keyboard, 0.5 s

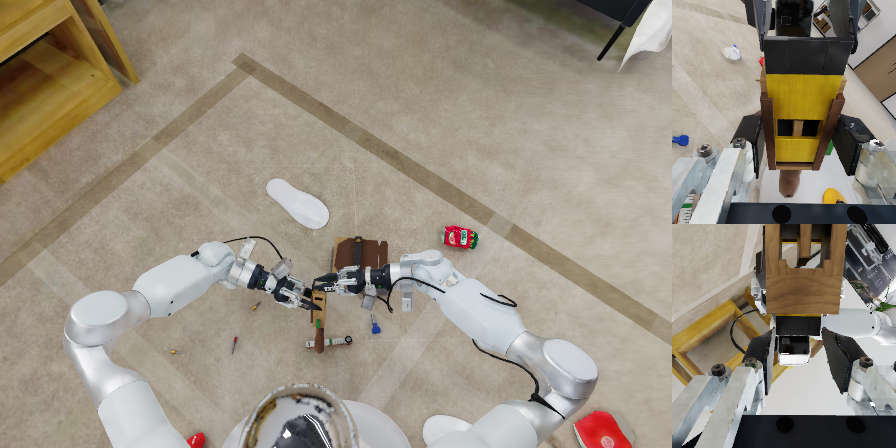R -26 1117 357, -97 22 -1, -13 -63 -76, 35. L -22 1162 316, 92 20 -33, -13 -66 -74, 44. Camera 1531, 2 90 43, 100 -2 0

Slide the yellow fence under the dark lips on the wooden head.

R> a1 f2 s1 z13 L> x44
